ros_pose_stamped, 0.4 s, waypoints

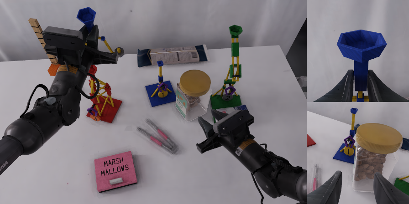R 333 -132 154, 85 42 -31, 46 -88 6, 37. L 471 148 350, 98 -20 8, -19 -98 -10, 13. Camera 3 5 707, 58 1 -82, -4 -100 -4
right_pose: {position: {x: 0.3334, y: -0.1323, z: 0.1540}, orientation: {x: -0.782, y: -0.209, z: -0.575, w: 0.118}}
right_gripper: {position: 0.0370}
left_pose: {position: {x: 0.4705, y: 0.1483, z: 0.3497}, orientation: {x: 0.672, y: -0.102, z: 0.733, w: 0.037}}
left_gripper: {position: 0.0130}

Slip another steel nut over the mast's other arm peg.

right_pose: {position: {x: 0.3216, y: -0.1742, z: 0.1652}, orientation: {x: -0.749, y: -0.160, z: -0.628, w: 0.135}}
right_gripper: {position: 0.0361}
left_pose: {position: {x: 0.5195, y: 0.0782, z: 0.3420}, orientation: {x: 0.698, y: -0.053, z: 0.713, w: 0.039}}
left_gripper: {position: 0.0113}
